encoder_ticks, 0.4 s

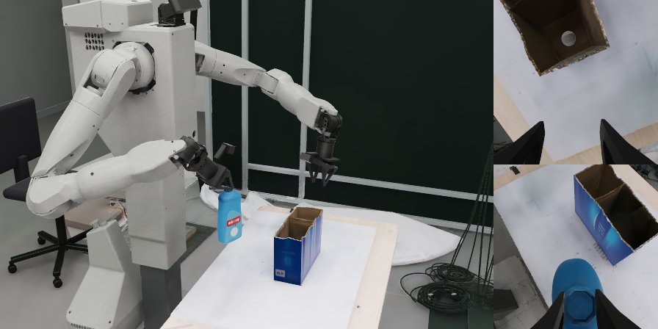R joints 22 -35 -8 136 5 -51 63, 372 -189 317, 37 60 -71, 85 -52 1, 25. L joints 65 40 -79 -88 -5 18 80, 594 110 255, -9 -17 -98, -89 45 1, 44. Camera 986 -1642 965, -33 88 -34, 94 35 0
2302,1652,1959,3599,2108,1473,2762,25,2784,2504,1148,1047,1986,2252,2954,44

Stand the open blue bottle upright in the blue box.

2181,1626,1990,3584,2117,1428,2851,15,2776,2517,1162,1049,2009,2254,2947,46
